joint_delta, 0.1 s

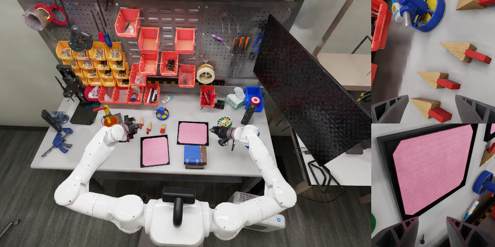R joints -14 -23 21 -95 -28 -46 34, 545 -166 121, 45 60 -67, -2 75 66, 27. L joints 20 -9 -27 -103 -15 27 -47, 553 335 118, 68 -16 -72, -73 -26 -63, 45. Camera -113 -34 1198, 54 3 -84, 7 -100 1

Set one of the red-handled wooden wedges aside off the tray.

R515502479501500503491501 L491441490511458651519501
